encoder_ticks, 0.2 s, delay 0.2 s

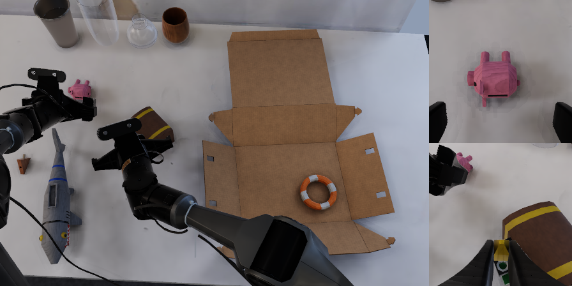R joints 57 135 -106 -66 35 88, 372 198 95, 76 33 -56, 39 -92 -1, 11. L joints 9 114 -61 -99 14 110, 482 358 55, 69 -5 -72, -9 -100 -1, 89. Camera -3 3 857, 44 1 -90, 5 -100 2
2694,3589,839,1291,2447,3050,11,2153,3341,1349,920,2207,3294,89

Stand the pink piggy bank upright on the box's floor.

2698,3590,850,1281,2455,3065,0,2153,3337,1351,917,2208,3300,89
